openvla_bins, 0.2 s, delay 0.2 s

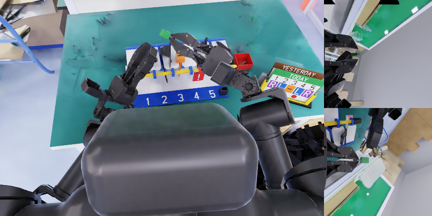R 40 -205 651, -78 -55 31, 45 -83 -34, 5. L -36 -170 634, 57 -79 -22, 46 53 -71, 30. Camera 775, 0 -50 -87

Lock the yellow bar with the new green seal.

128 128 128 128 128 128 1 137 116 126 125 129 129 74
